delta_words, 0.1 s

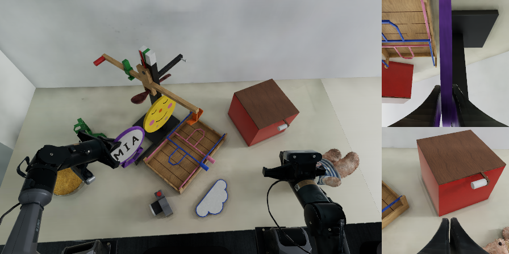R 290 619 244, -1 55 84, 100 -2 2, 0. L -231 652 294, 45 70 55, -77 0 64, 7. Camera 895, 2 88 48, 100 -2 0

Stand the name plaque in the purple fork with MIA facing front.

R right 0 L right 1 down 11 near 1 tipaway 0 close 7
